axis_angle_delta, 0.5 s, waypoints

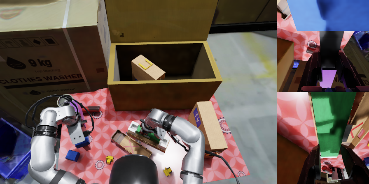R 308 -20 91, 11 23 -97, -88 47 2, 36. L 290 267 190, 15 6 -99, -37 93 0, 22. Camera 3 0 899, 55 1 -83, 0 -100 0

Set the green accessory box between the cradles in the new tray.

right position: 0.0 0.0 -1.4; rotation: -0.86 -0.20 0.47 0.7; gripper: 0.0
left position: 0.0 0.0 0.0; rotation: 0.35 0.05 0.94 0.9; gripper: 0.0
